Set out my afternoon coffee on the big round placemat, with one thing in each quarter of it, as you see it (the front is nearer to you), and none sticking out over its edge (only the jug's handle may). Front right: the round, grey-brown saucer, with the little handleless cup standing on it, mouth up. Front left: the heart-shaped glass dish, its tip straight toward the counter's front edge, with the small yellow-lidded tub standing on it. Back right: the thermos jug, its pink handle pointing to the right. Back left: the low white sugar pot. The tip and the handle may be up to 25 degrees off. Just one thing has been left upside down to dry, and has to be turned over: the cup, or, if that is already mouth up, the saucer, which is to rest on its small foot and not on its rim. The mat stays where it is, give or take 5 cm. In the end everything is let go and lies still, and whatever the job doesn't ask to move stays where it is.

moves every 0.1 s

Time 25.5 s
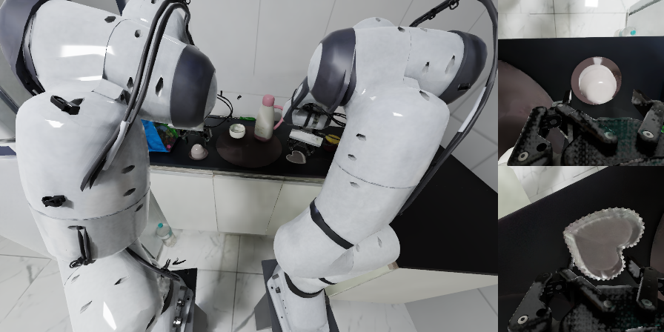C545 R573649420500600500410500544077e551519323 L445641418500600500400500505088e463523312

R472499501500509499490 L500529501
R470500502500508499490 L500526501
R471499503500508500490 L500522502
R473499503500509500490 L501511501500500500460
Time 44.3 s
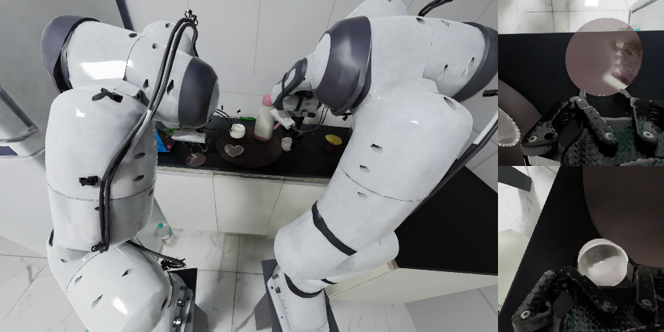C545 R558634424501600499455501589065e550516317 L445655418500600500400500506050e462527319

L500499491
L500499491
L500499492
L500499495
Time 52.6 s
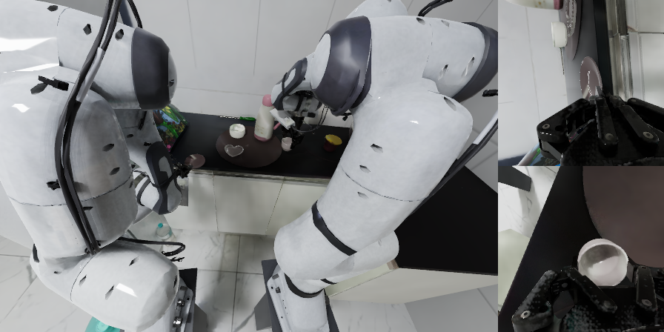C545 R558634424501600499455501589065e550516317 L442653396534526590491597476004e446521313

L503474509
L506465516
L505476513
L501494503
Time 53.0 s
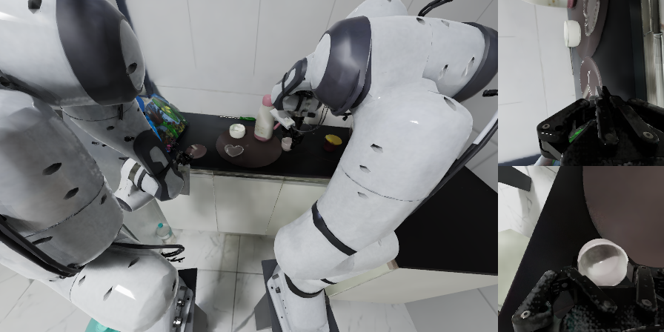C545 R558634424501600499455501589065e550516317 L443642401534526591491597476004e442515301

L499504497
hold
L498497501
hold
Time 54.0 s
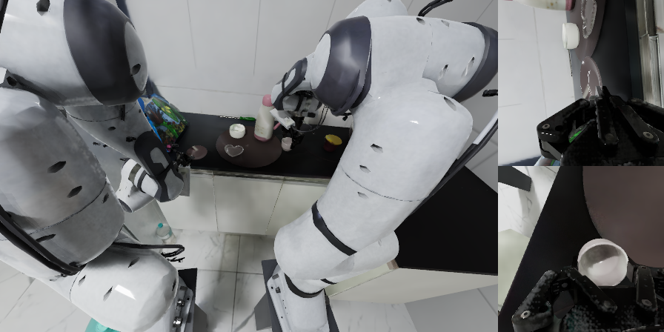C545 R558634424501600499455501589065e550516317 L446643401536527589490596475004e443516302

L532500509497505501497
L529500509498504501497
L528500508498504502497
L528500508498504502497
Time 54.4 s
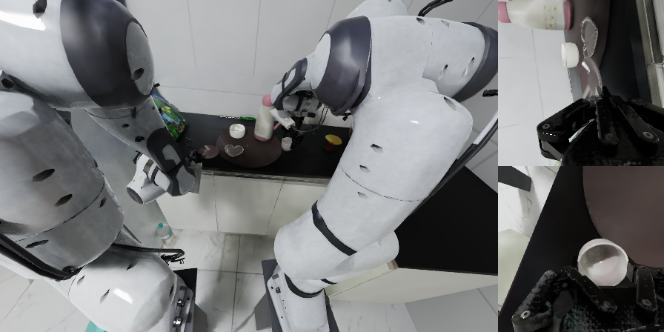C545 R558634424501600499455501589065e550516317 L458643404542530586486595473004e446515301

L529499509498504502497
L529500509498504501497
L529501509497504501497
L528501509497504502497
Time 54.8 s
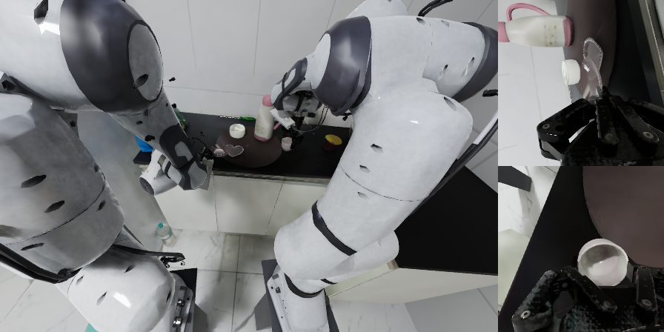C545 R558634424501600499455501589065e550516317 L470642407547534582482594471004e449516301

L529501509498505502497
L529501509498505501497
L529502509497504501497
L529502509497504502497
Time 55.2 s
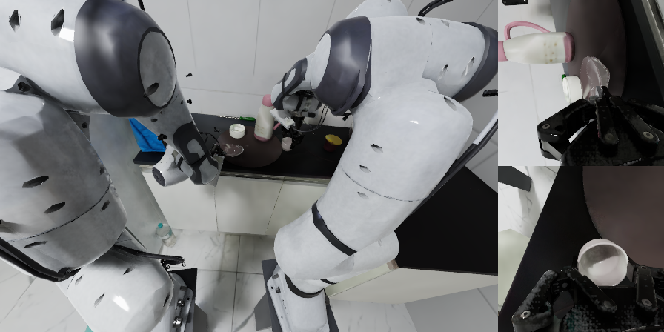C545 R558634424501600499455501589065e550516317 L481642410551537578478593470004e452516302

L530501509498504502497
L529502509498504501497
L529503509497504501497
L530502508497505501497
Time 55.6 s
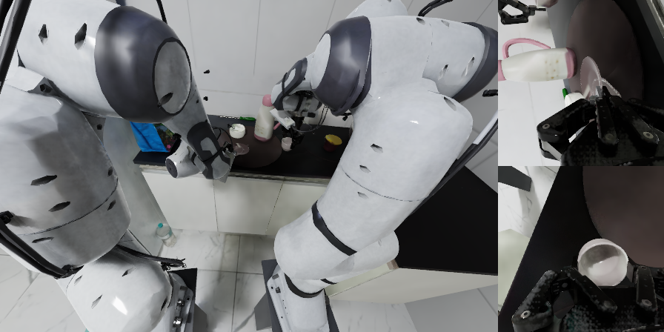C545 R558634424501600499455501589065e550516317 L494642413556541572474591469004e457518304

L530501508498505502497
L529502508498505502497
L530502508497504501497
L530502509497505501497
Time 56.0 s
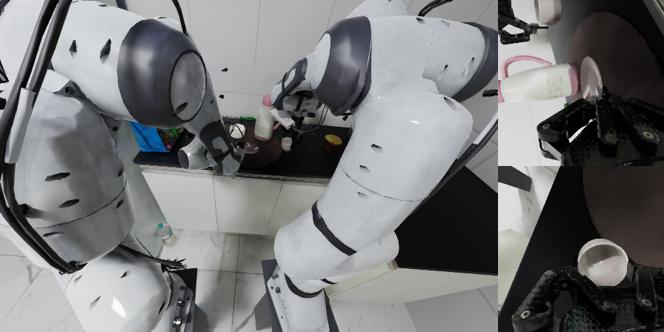C545 R558634424501600499455501589065e550516317 L505641416560543568470590468004e460519306

L530502508497505502497
L530502508497505502497
L529502507498504501497
L526503507498504501497
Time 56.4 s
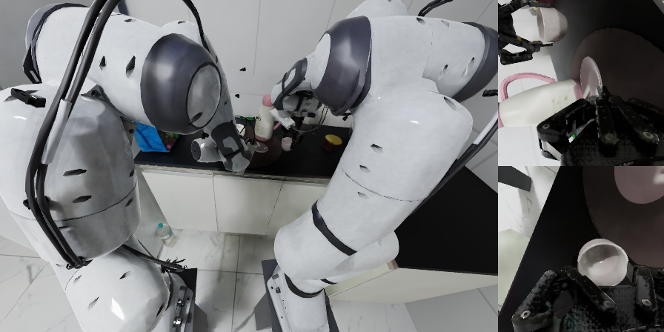C545 R558634424501600499455501589065e550516317 L518641419563547562466588468004e465522309

L518504505498503501497
L512508503
L508512501
L508514501499501500497
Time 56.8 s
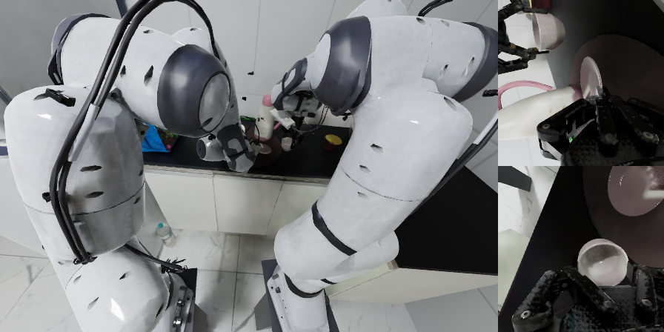C545 R558634424501600499455501589065e550516317 L521644420564548559464587467004e468524311

L508510502
L506507501
L504508500
L503509500
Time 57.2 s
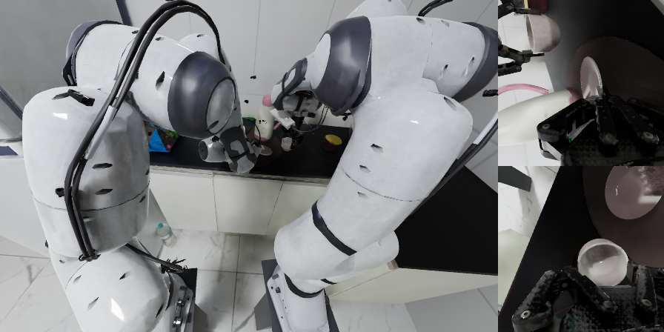C545 R558634424501600499455501589065e550516317 L523647420565549559464587467004e469526313

L503510501
L502508500
L502505501
L502502501
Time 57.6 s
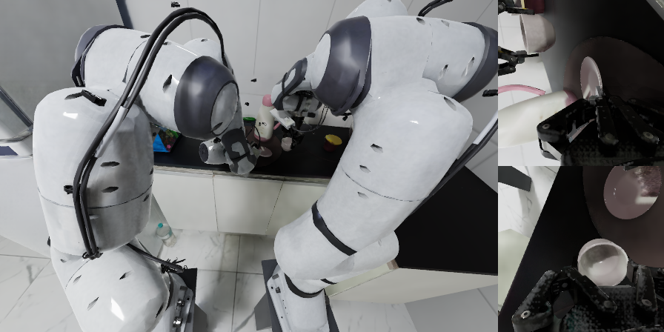C545 R558634424501600499455501589065e550516317 L523649420565549559464587467004e470527314

L502502500
L502502500
L502502500
L502501500
hold
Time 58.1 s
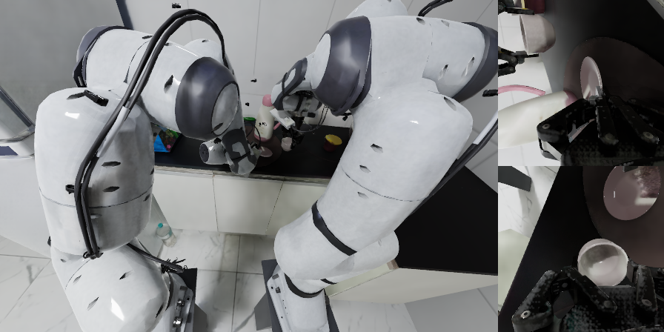C545 R558634424501600499455501589065e550516317 L524649421565549559464587467004e471527314

hold
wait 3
L500500499500500500514
L499500499500500500512
L495500495500500500511
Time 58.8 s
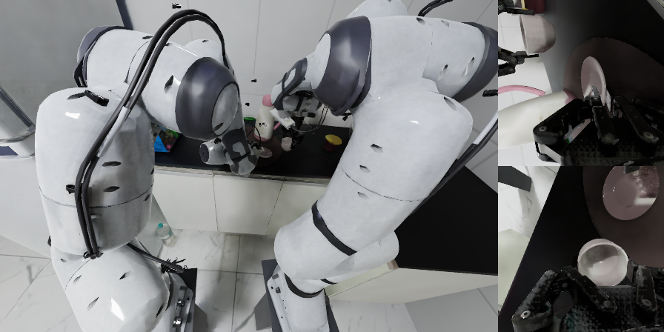C545 R558634424501600499455501589065e550516317 L524649421565549559464587467015e471527314

L490500491
L487496488
L486494487
L487480487
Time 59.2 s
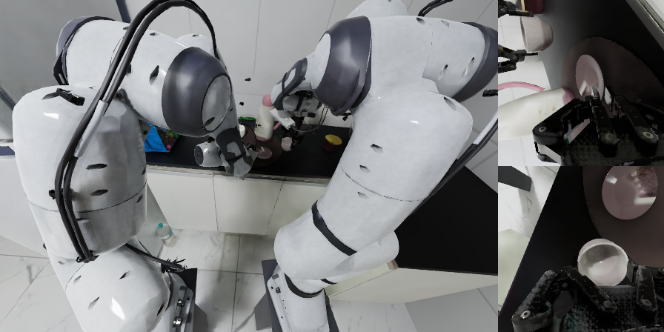C545 R558634424501600499455501589065e550516317 L519648416564549559464587467016e467524311

L488468488
L492474493
L497494495
L501507499
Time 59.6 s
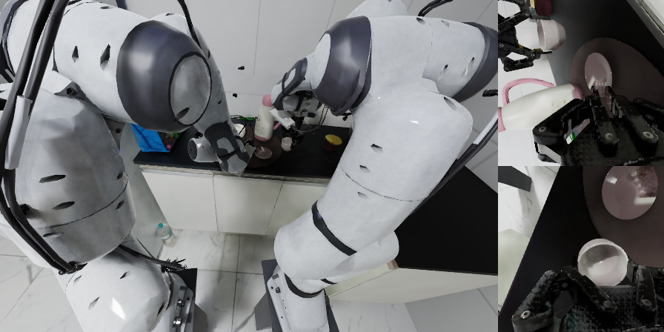C545 R558634424501600499455501589065e550516317 L516640414564549559464587467016e462519305

L501502500
L500498501
hold
hold
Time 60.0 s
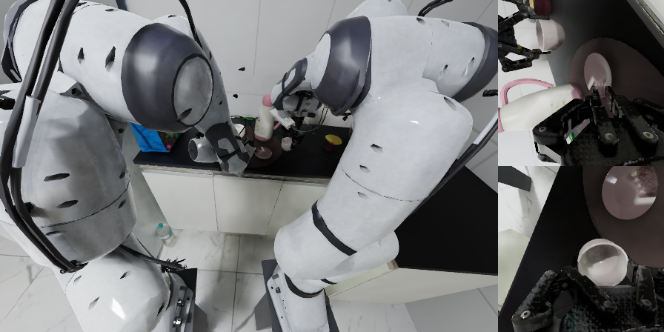C545 R558634424501600499455501589065e550516317 L516641414565549559464587467016e462520306

hold
L488496498501505505506
L476492497502510510506
L468487497502512511510
L471489496502512511506
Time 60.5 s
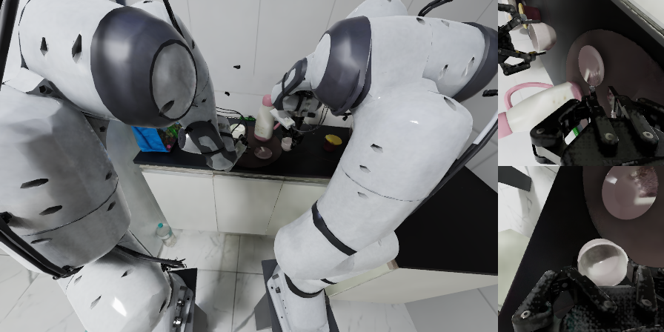C545 R558634424501600499455501589065e550516317 L508637413565554553451583475023e459518303

R494501500500495501490 L474493495502511512510
R488502501500490501490 L473491497502511512505
R484503501500489500490 L472490496502511511509
R485504501500489500490 L471490496501511511505
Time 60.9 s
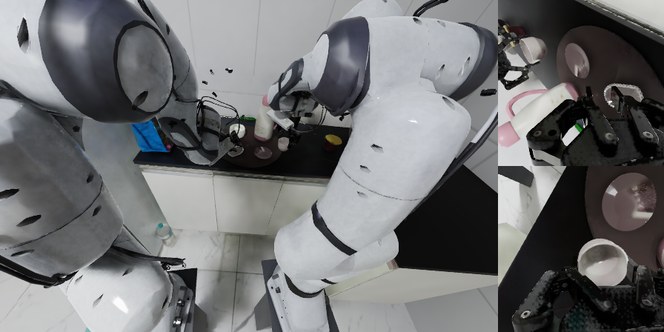C545 R553635424500600499443500582065e549517318 L495633412562565544432573490036e453515298

R486503501500489500490 L472491496502511511511
R487503501500489500490 L472491496502511512506
R486503501501489500490 L471491496502511512511
R485503501500489500490 L472491496501511512505
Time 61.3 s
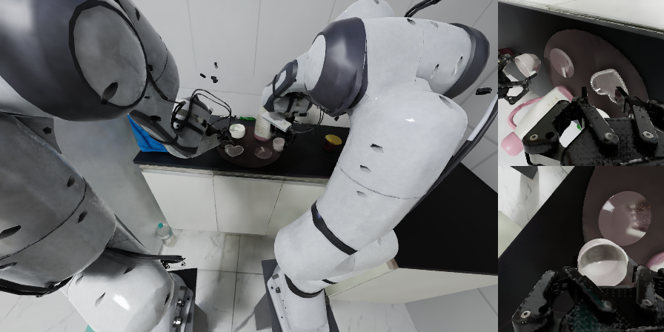C545 R547637425500600500430500571065e548517318 L484630411557574537420560505048e448513294

R486503501500489500490 L472490497501511511509
R486502501500489499490 L471491496502511511505
R486502501500489499490 L471491496502511511511
R486503501500489500490 L472491496502511512506
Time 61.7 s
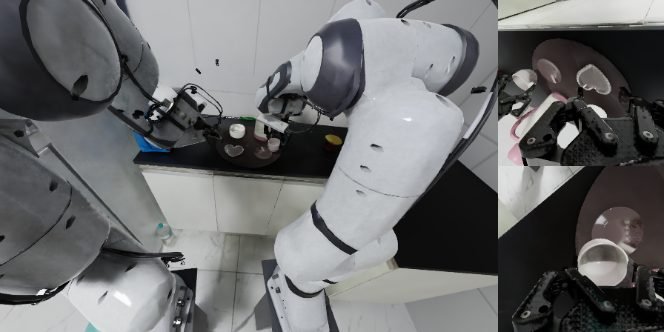C545 R541638425500600500420500560065e546517319 L473626410551580532414547519055e444512290

R487503502500489500490 L472491496502511512510
R486503502500489500490 L471490497502511512505
R485502501500489500490 L471490496501511511511
R486503501500489500490 L471490497502511512505
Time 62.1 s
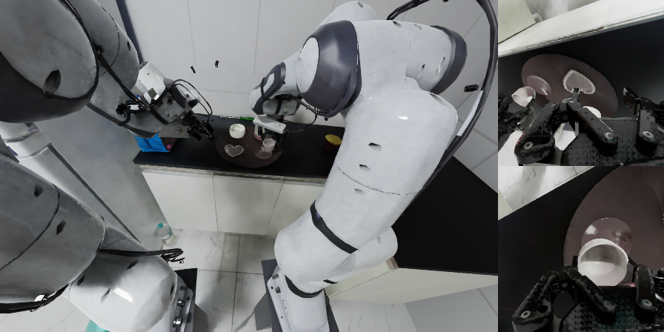C545 R534639426500600500410500544065e545518320 L460622408539588527411528537069e440511286

R489505501500490500490 L471490497502511512510
R490507502500491499490 L471491497502510512505
R491508502500493499490 L473491497502510510511
R494508501500495500490 L478492497501508509506
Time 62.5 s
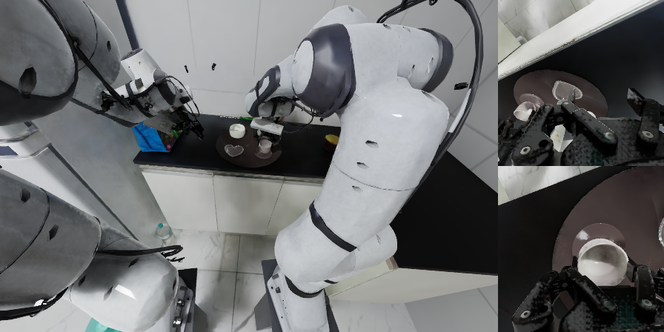C545 R530642426500600500406500533065e544519322 L448618407529593525415513551080e438511283

R496506501500496500490 L483494497501506507505
R498503500 L490497499501504504500
R499503500 L492498499501503503506
R500504500 L491498499500503504506
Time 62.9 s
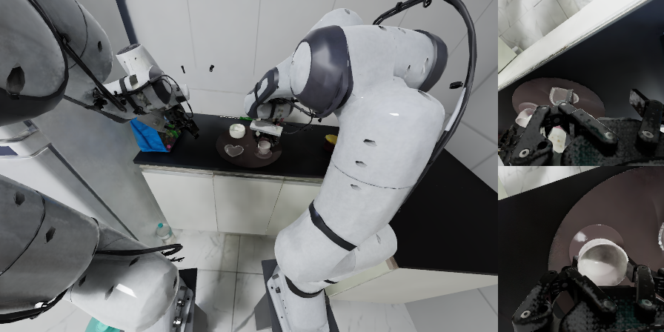C545 R529644426500600500405500531065e543520323 L444617407524594525417506556085e438511281

R501505500 L490496499500503504506
R500504500 L492496499500503503500
R500502500 L492497500501503503500
R500503500 L492498500501503503500
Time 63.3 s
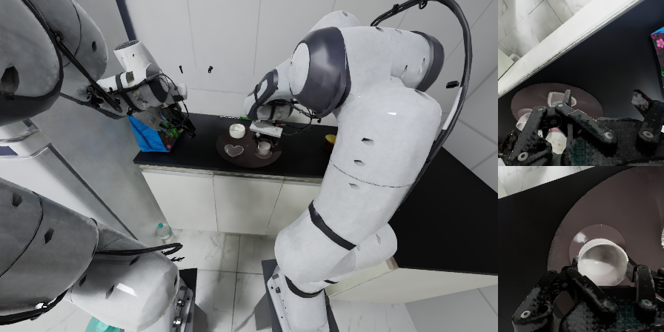C545 R529645426500600500405500531065e543520324 L441615407521595524420502560088e437511280

R500504500 L492498499501503503500
R500503500 L494498499500502502500
L497499499
hold
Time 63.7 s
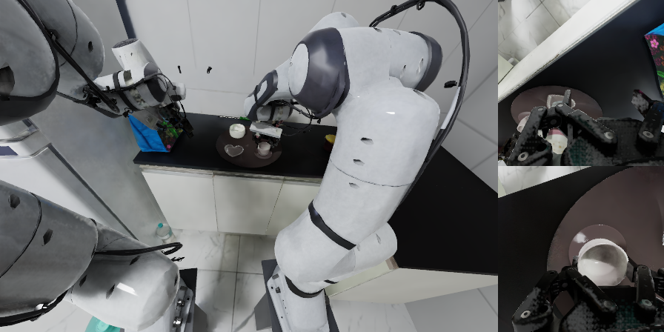C545 R529646426500600500405500531065e543520324 L439615406519595524421500561088e437511280

hold
hold
R500500499500500500523
R500500499500500500523
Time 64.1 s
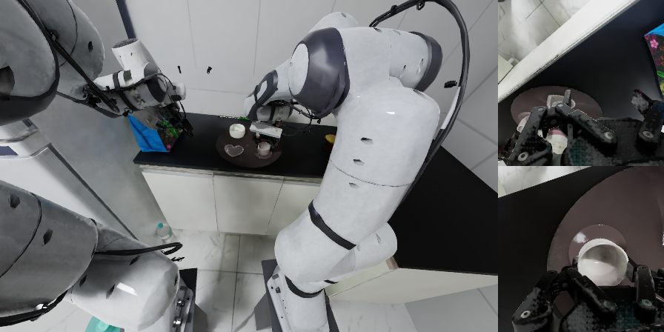C545 R529646426500600500405500531069e543520324 L439615406519595524421500562088e437511280

R506482501500500500523
R513463503500500500516
R523466503500500500508
R528486503
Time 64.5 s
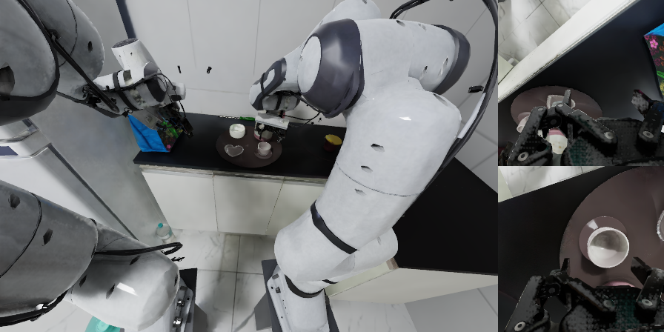C545 R536635427500600500405500531088e546518320 L439615406519595524421500562088e437511280

R529503506
R528499507
R527492506
R527494505
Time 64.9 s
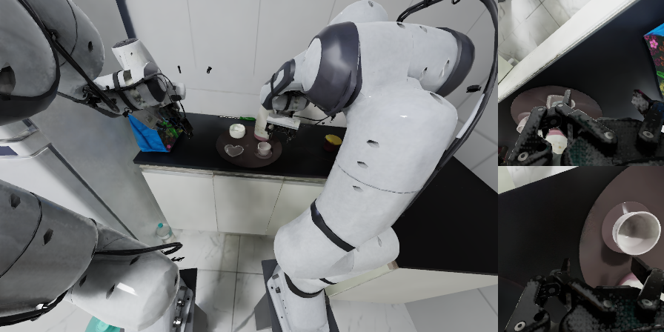C545 R548635430500600501405500531088e548518321 L439615406519595524421500562088e437511280

R527495505
R527496506
R527496506
R528495506
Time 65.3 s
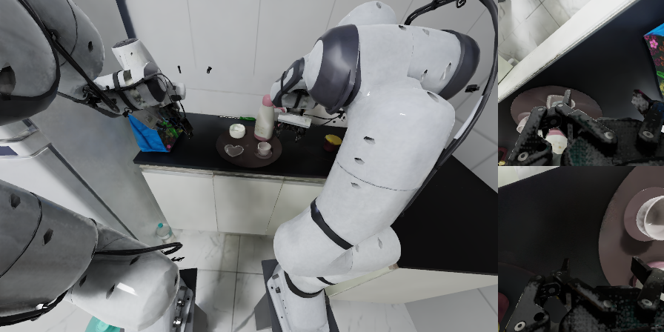C545 R559634432500600501405500531088e550519323 L439615406519595524421500562088e437511280

R528495506
R527495506
R527496506
R527496506
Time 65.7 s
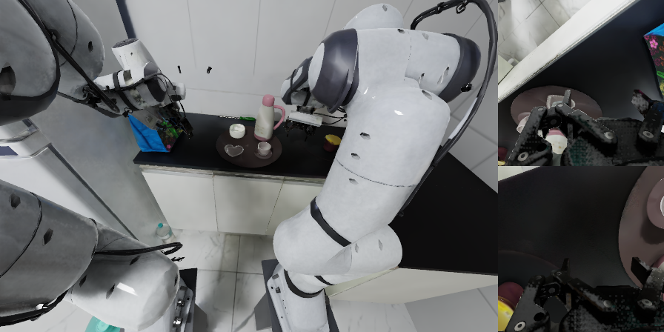C545 R571633434500600501405500531088e553520325 L439615406519595524421500562088e437511280

R528496506
R527495506
R527495506
R527495507
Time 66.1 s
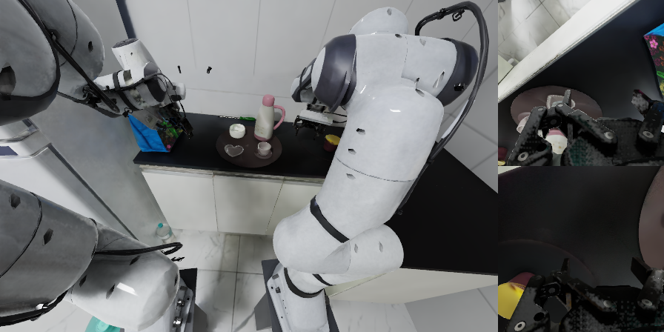C545 R583632436500600501405500531088e555522328 L439615406519595524421500562088e437511280

R528495507
R528496506
R528495506
R527495506
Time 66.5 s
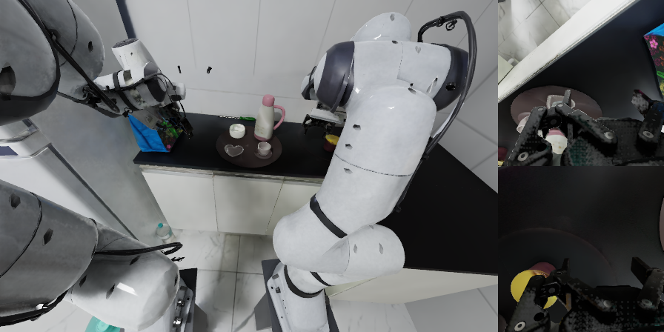C545 R595631439500600501405500531088e559524331 L439615406519595524421500562088e437511280

R527495506
R527496506
R528495506
R528495506
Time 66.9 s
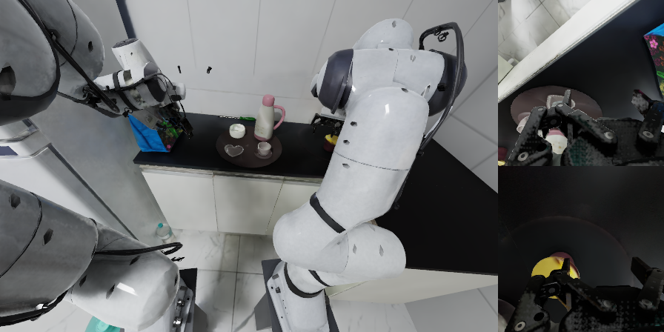C545 R605630441500600501405500531088e562527334 L439615406519595524421500562088e437511280

R527495506
R527495506
R516496504
R514496504
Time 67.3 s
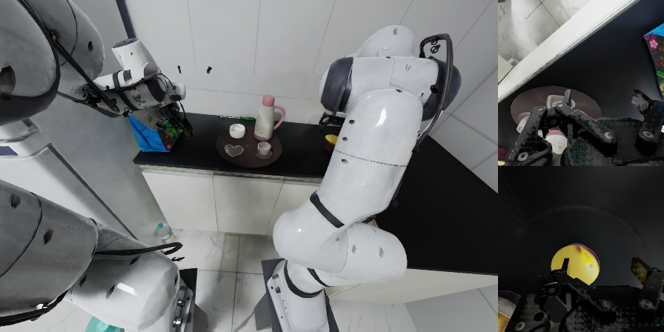C545 R616629443500600500405500531088e566531338 L439615406519595524421500562088e437511280

R514496504
R518496504
R511497502
R506497502
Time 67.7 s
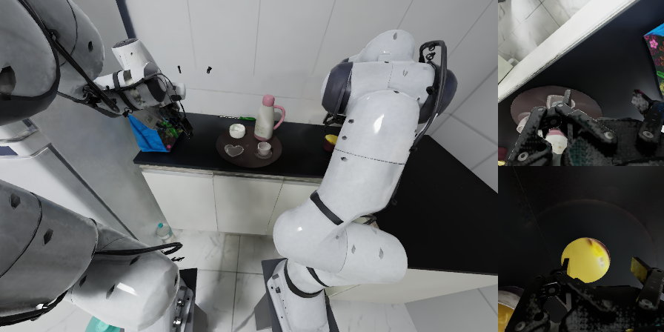C545 R621628444500600500405500531088e568533340 L439615406519595524421500562088e437511280

R506497502
R510497501
R509497501
R507497501
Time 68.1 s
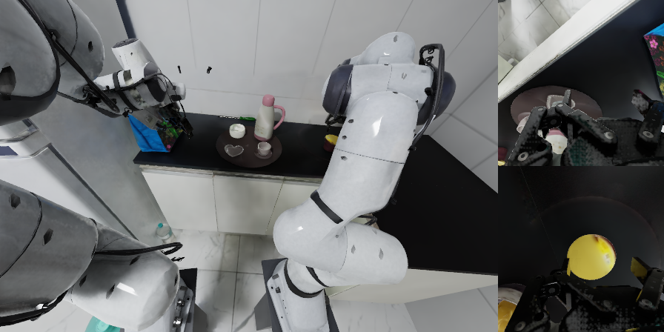C545 R625628444500600500405500531088e569534341 L439615406519595524421500562088e437511280

R506497502
R507497502
R505497501
R502498500
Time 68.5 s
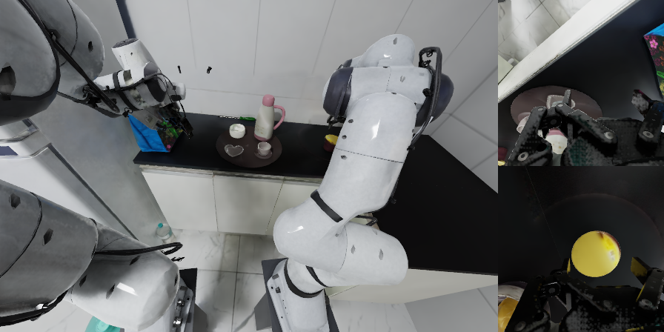C545 R627627445500600500405500531088e570536341 L439615406519595524421500562088e437511280

R500498500
R499498500
hold
hold
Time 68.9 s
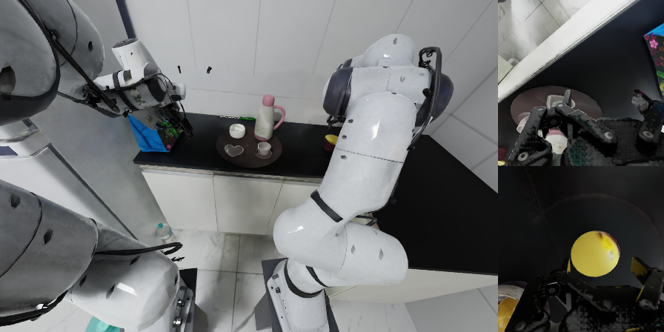C545 R627627445500600500405500531088e570536341 L439615406519595524421500562088e437511280

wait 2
R498508495
R496516489
R496522486
R496520487
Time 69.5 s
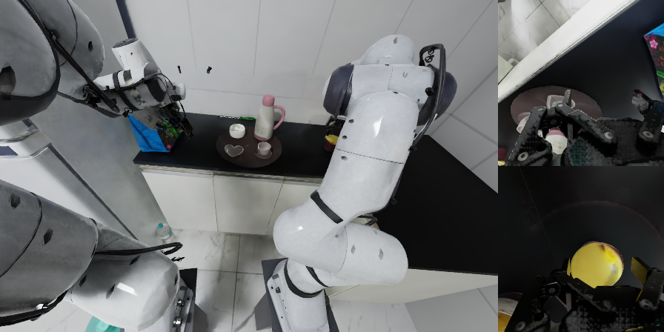C545 R625634441500600500405500531088e569534340 L439615406519595524421500562088e437511280

R497520492
R498522496
R499524500
R500525501
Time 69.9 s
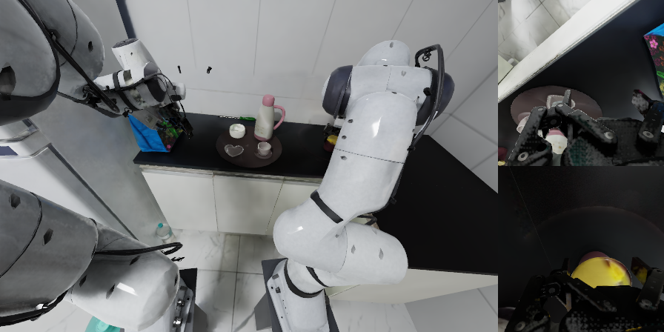C545 R625643439500600500405500531088e569535341 L439615406519595524421500562088e437511280

R501517506
R503509510
R502502509500500500460
R501501503499500500460
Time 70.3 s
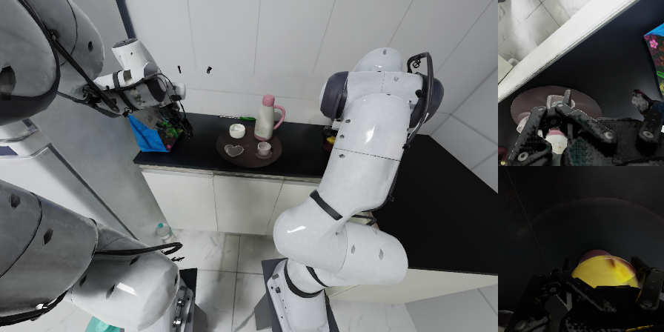C545 R625647442500600500405500531086e570538344 L439615406519595524421500562088e437511280

R500500501500500500460
R500500501500500500460
R500501502500500500460
R500501502
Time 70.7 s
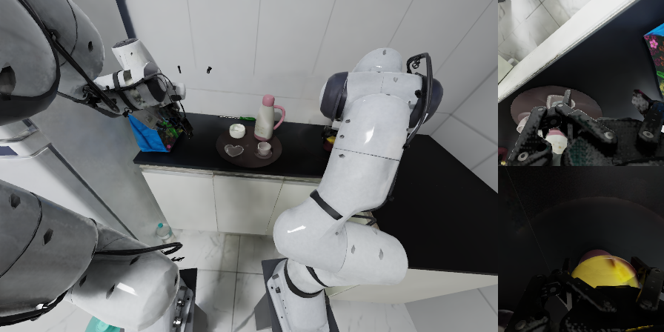C545 R625647442500600500405500531086e570538344 L439615406519595524421500562088e437511280

R501497501
R500494500
R500482500
R500471499
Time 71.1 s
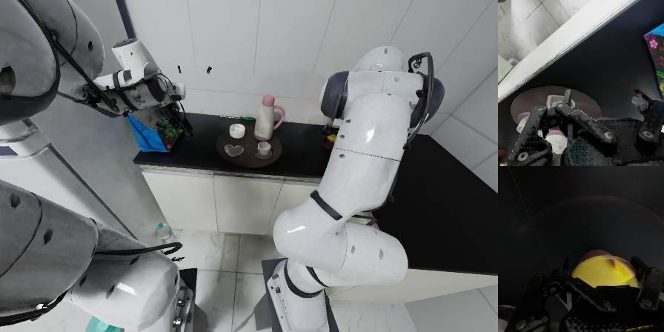C545 R626644443500600500405500531086e570538344 L439615406519595524421500562088e437511280

R500478499
R500494499
R501506500
R501502501
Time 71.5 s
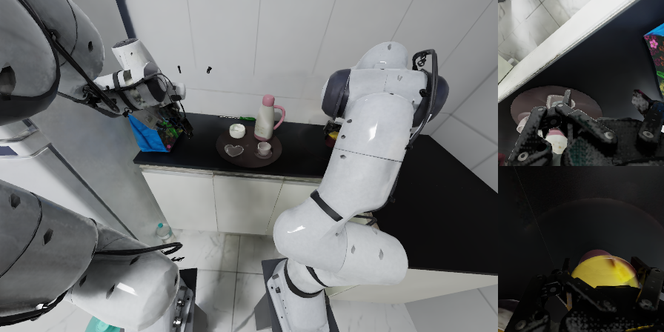C545 R626639442500600500405500531086e570537342 L439615406519595524421500562088e437511280

R500497500
hold
hold
hold
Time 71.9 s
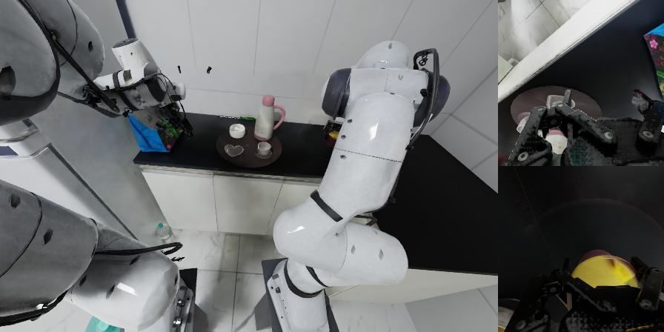C545 R625639442500600499405500531086e570536342 L439615406519595524421500562088e437511280

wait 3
R489496498
R477493495500499500490
R470490493
R472490492500498500490
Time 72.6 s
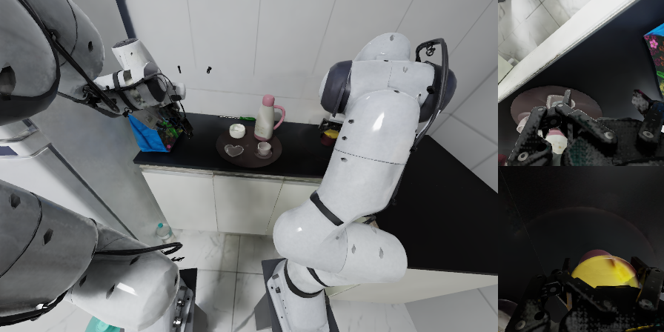C545 R616636441500600500404500529086e566532339 L439615406519595524421500562088e437511280

R476492493
R474492493
R473491493500499500490
R473491493500498500490
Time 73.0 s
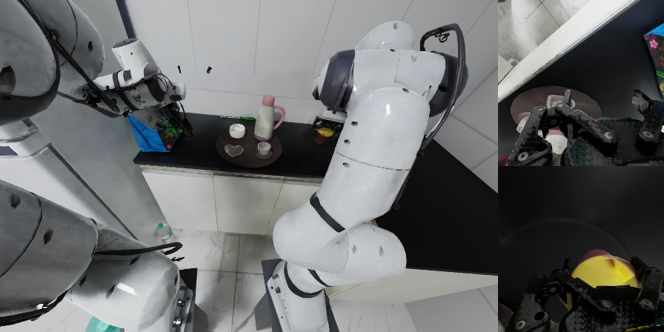C545 R605632438500600499404500527086e562527334 L439615406519595524421500562088e437511280

R474491493
R474492493500499499490
R473493493500498499490
R473493493
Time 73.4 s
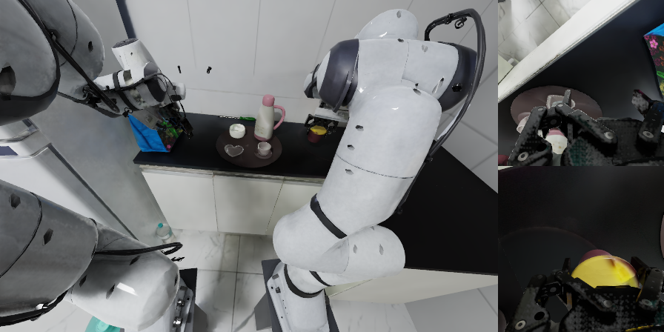C545 R595629436500600499403501525086e559523329 L439615406519595524421500562088e437511280

R474494493501499500490
R474494493501498500490
R473496492
R472497493
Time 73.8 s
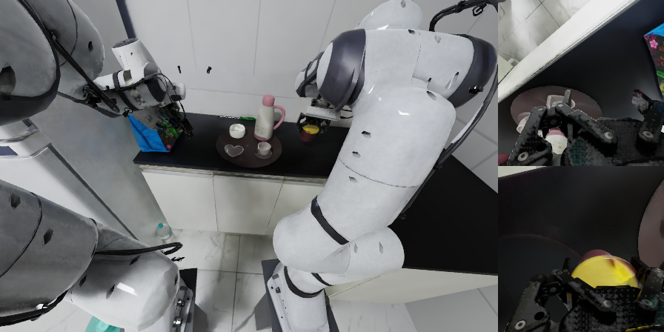C545 R582626433500600500403500523086e556520323 L439615406519595524421500562088e437511280

R472498493500499500490
R473499493
R473499493500498500490
R473500493
